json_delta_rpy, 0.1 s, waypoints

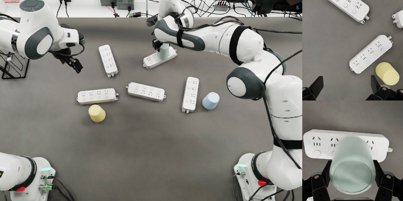R 663 -105 104, 1 1 -100, 54 -84 0, 69. L 445 339 242, 0 1 -100, -57 -82 -1, 88. Camera -63 -3 1034, 39 -3 -92, -2 -100 2

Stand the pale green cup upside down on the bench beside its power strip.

{"right": {"position": {"x": -54.4, "y": -25.6, "z": 15.7}, "rotation": {"roll": 0.0, "pitch": 0.5, "yaw": 0.1}, "grip": 0.32}, "left": {"position": {"x": 0.1, "y": -0.3, "z": -0.3}, "rotation": {"roll": -0.4, "pitch": 0.3, "yaw": -0.2}, "grip": 1.00}}
